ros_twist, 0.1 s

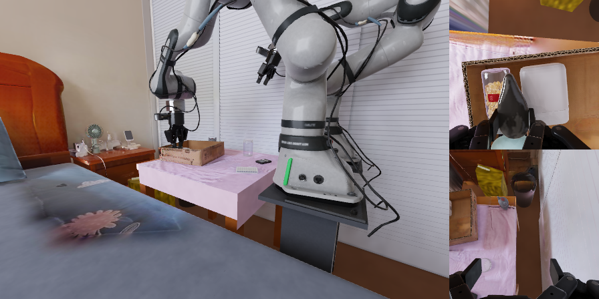R 350 -276 395, 48 -2 -88, -2 -100 1, 89. L 589 153 64, 0 0 -100, 8 -100 0, 41. Camera -120 759 234, 56 -80 -19, -82 -57 0

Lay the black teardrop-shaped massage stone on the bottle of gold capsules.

right_twist: {linear: {x: 0.000, y: 0.000, z: 0.000}, angular: {x: 0.00, y: 0.00, z: 0.00}}
right_gripper: {position: 0.089}
left_twist: {linear: {x: -0.006, y: -0.008, z: 0.032}, angular: {x: 0.05, y: 0.02, z: 0.00}}
left_gripper: {position: 0.056}
